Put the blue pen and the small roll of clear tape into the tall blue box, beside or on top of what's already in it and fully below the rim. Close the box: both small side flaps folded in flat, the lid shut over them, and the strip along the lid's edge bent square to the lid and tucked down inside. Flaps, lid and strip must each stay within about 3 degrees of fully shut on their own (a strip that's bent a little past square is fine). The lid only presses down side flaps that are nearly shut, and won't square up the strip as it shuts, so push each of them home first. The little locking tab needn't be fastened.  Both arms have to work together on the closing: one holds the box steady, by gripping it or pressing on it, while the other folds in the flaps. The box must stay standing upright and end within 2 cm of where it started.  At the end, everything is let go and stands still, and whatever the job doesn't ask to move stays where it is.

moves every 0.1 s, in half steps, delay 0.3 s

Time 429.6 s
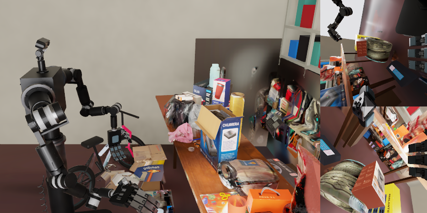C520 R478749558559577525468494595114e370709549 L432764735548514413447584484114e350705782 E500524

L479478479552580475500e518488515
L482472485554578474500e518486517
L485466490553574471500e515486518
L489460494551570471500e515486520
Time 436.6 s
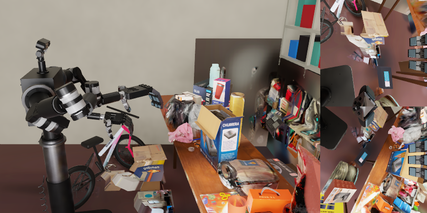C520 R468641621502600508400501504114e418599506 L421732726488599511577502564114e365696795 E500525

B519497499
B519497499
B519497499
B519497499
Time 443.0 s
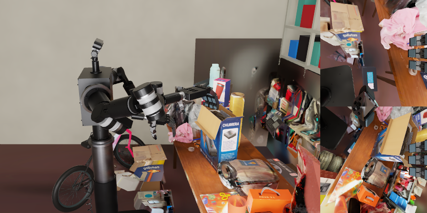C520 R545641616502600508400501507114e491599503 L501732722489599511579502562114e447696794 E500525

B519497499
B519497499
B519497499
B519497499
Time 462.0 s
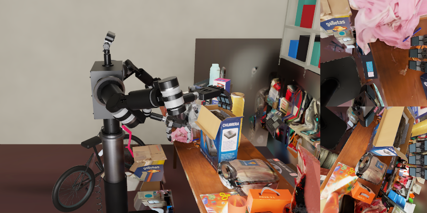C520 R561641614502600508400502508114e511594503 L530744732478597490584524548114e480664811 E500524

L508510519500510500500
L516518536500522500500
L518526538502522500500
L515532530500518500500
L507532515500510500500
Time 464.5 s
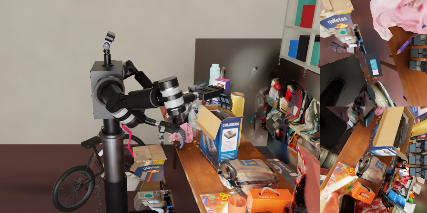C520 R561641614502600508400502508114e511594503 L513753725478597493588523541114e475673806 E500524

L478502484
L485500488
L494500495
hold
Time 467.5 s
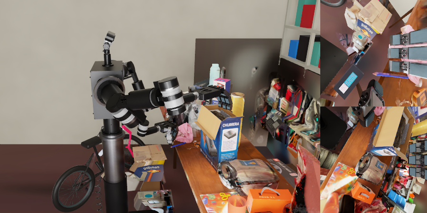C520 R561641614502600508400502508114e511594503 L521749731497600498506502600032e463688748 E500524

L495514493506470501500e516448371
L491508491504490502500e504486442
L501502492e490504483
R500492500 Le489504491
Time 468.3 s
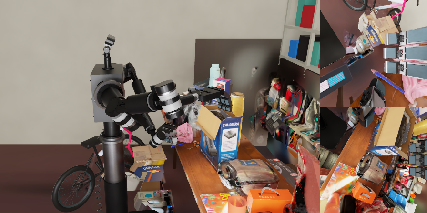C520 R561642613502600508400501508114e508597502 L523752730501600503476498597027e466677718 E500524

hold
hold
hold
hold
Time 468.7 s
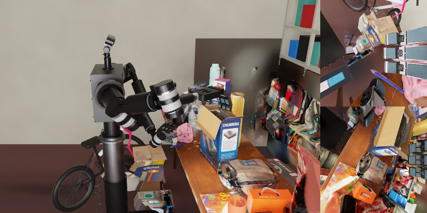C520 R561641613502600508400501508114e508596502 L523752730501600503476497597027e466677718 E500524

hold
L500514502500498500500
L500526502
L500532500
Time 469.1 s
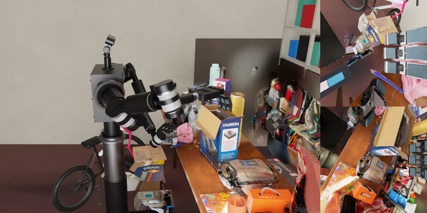C520 R561641613502600508400501508114e508597502 L523752730501600503476497597027e466678717 E500524

L500530500500498500500e493546505
L500530500e491546505
R498492502 L500530502
R498490500 L500518502502500500489
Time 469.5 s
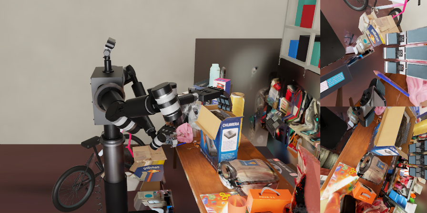C520 R561642613502600508400501508114e506600501 L523757730501600502475498597027e466682717 E500524

R498488500 L500506500502500500489
R500488500 Le500508504
R500490500 Le499510508
R500492500 Le501508508
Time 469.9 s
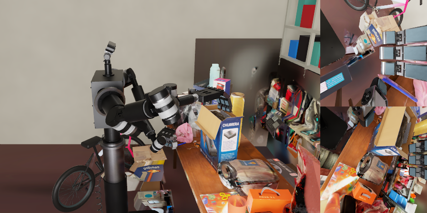C520 R561643614502600508400501508114e505602501 L522761731501600504474497597016e465687717 E500524

R500496500 Le505506511
Le507508511
Le507508513
Le507508513
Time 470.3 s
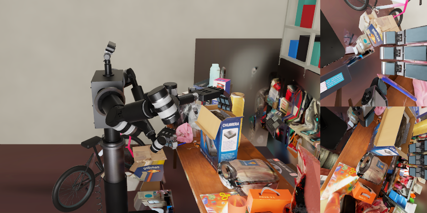C520 R561642614502600508400501508114e505601501 L523761731501600504474497597014e464687716 E500524

L500500500500500500493e509508515
L500500500500500500493e511508515
L500502502500500500506e511508515
Le511508515
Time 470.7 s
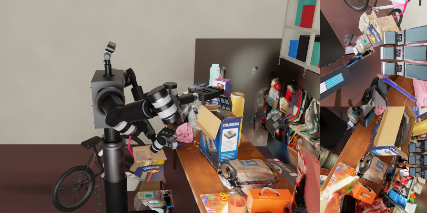C520 R561641614502600508400501508114e505601501 L523761731501600504474497597004e464687716 E500524

L500500500500500500505e511506515
L498500500500500500505e511506513
L500500500500500500505e511506515
L500500500500500500505e511506513
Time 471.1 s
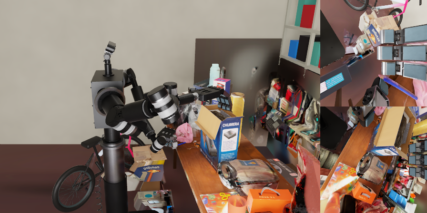C520 R561641614502600508400501508114e505601501 L523761731501600504474497597003e464687716 E500524

L500502500500500500505e511506513
Le511506513
Le511506513
Le511508515
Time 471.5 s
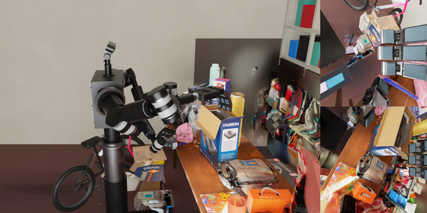C520 R561641614502600508400501508114e505601501 L522761730501600503475497597005e464687716 E500524

Le511508515
Le511508515
Le511506515
Le511508515
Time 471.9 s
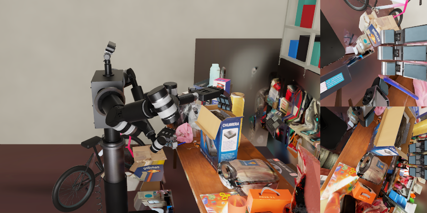C520 R561641614502600508400501508114e505601501 L523761731501600504474497597005e464687716 E500524

L502482500
L502466500
Re496504500 L502456500e465578571
Re490514497 L504456500e466600583
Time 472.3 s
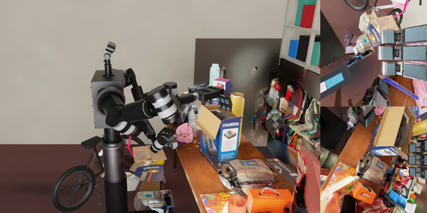C520 R561641614503600508400502508114e505601501 L523760731501600504475497597005e463689718 E500524

R500508502 L494480501e478570554
R500508500
hold
hold
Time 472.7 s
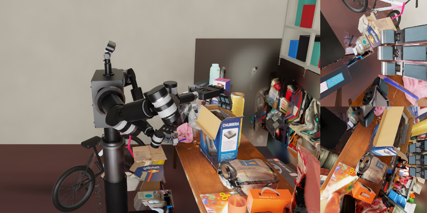C520 R561640614503600508400502508114e505601501 L523752731501600504474497597005e460695725 E500524

hold
hold
hold
hold
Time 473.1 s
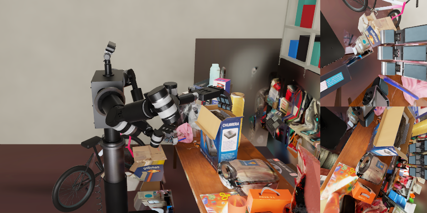C520 R561641614502600508400501508114e505601501 L523752731501600504474497597005e459697727 E500524

hold
L500480498
L500458498500502500500
L500430498500514502500
L498412496501522506500
L499404494501526506500
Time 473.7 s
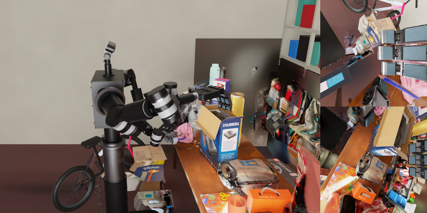C520 R561641614502600508400501508114e505601501 L524748730501600503475497597005e459698730 E500524

L499404494501528506500
L501402490501528506500
L503400488501526506500
L510400485500526504500e515496508
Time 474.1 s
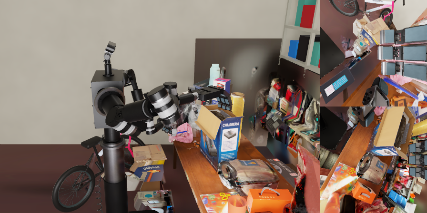C520 R561641614502600508400501508114e505601501 L522728729494600505494494600005e460703740 E500524

L510402483500526504500e518492498
L512402481501526506500
L514404479501526506500
L517404476499526506500
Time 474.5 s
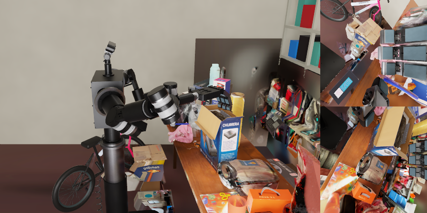C520 R561641614502600508400501508114e505601501 L523707726490599508514493599005e464702743 E500524

L517406476499524506500
L517404476501524506500
L517402474501526506500e708306535
L524398480503526506500
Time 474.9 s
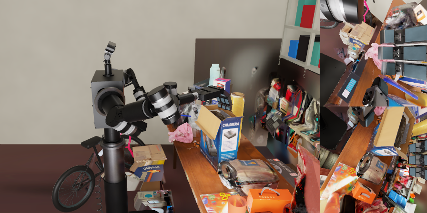C520 R561641614502600508400501508114e505601501 L526686722486598512533493594005e477691741 E500524

L527398477503526506500
L534410467501526508500
L544416464503526508500
L558434460503526508500
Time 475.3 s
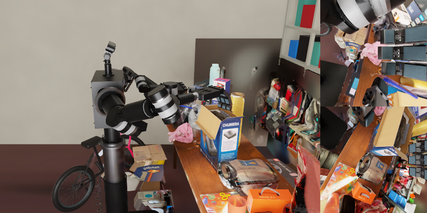C520 R561641614502600508400501508114e505601501 L530666716483597516551495586005e501664742 E500524

L567448455501526506500
L577466452501522506500
L584478450501520506500e511472513
L586490451501518506500e512470515
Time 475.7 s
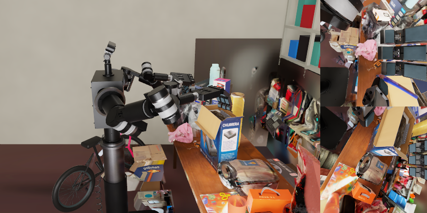C520 R561641614502600508400501508114e505601501 L542651707481596521566497575005e507651743 E500524

L587494455501516506500
L587498453501516506500
L588498451502516504500
L586498449502516504500
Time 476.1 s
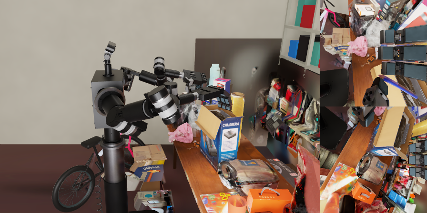C520 R561641614502600508400501508114e505601501 L561648697480595525576499565005e508647744 E500524

L586498451502516504500e501462486
L583502452500516504500e500460482
L581504456500514504500
L566522461500512504500
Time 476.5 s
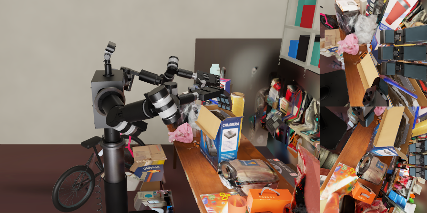C520 R561641614502600508400501508114e505601501 L580649687479594529583501556005e508643741 E500524

L554532467502510504500
L534544479502508502500
L517550490
R500508500 L506556497
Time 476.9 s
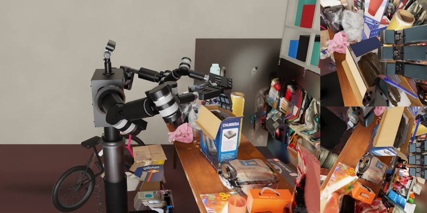C520 R561640614503600508400502508114e506600501 L595653679479593530587504549005e507638738 E500524

R500508500 L500556500
R500506500 L500554502
R500504500 L500550500e501518514
L500526500e503504510
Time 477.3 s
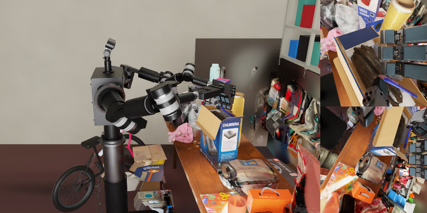C520 R561640614503600508400502508114e506598501 L596664677479593531588504547005e506640738 E500524

L500506502
hold
hold
hold
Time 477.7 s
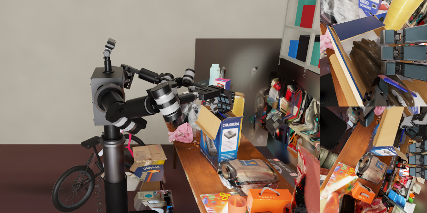C520 R561641614503600508400502508114e507599501 L596671677479593531588504547005e506643739 E500524

hold
L500498500500500500521
L500498500500500500521
L500500500500500500505
hold
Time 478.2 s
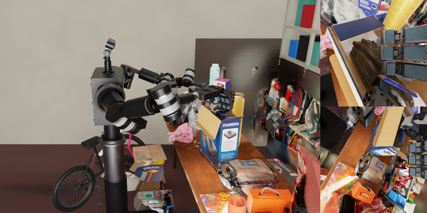C520 R561641614503600508400502508114e507599501 L596671677479593531588504547019e506643739 E500524

hold
hold
hold
hold
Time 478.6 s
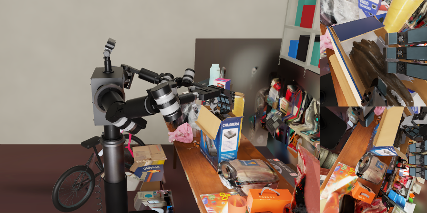C520 R561641614503600508400502508114e507599501 L596671677479593531588504547025e507643739 E500524

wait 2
L500472500
L500444500
L487430511
L472428519
L446452541498502502500
L426474557496504500500
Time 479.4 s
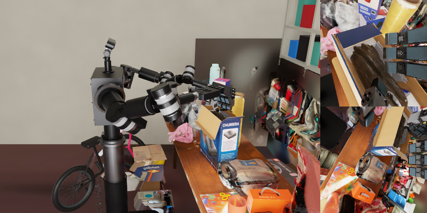C520 R561641614503600508400502508114e507599501 L595661678480593531589503546025e508640741 E500524

L417488562
L415496566498502502500e510516585
L415498564496504502500e508510585
Re498488504 L417498564498506500500
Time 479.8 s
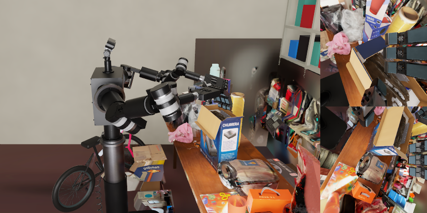C520 R561641613503600508400502508114e506599501 L581653688481593530589504545024e510641752 E500524

Re498486504 L424512573498504500514
L428526573498504500514
L438540576498504500520
L446550577496504500516
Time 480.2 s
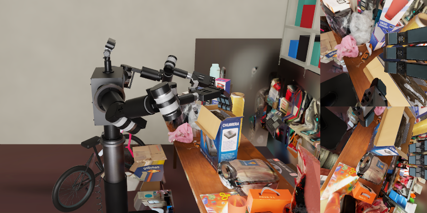C520 R561641613502600508400501508114e506598501 L564653701482594528591505541035e510645770 E500524

L454562574496504500527
L465570573498504500521
R508502525494502503500 L471578569498506500526
R517504550489506507500 L477584566498506502518
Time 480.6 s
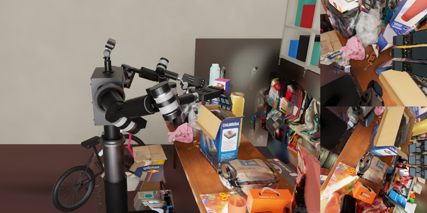C520 R561641613502600508400501508114e507596503 L551663717483595526592506538071e505651791 E500524

R524508579483508510490 L483594555498504502518
R529512595477510514490e542426649 L493594552500504498512
R528514603474510516496e531438660 L501598534498506498509
R528512603476510516493 L506602521498504500500
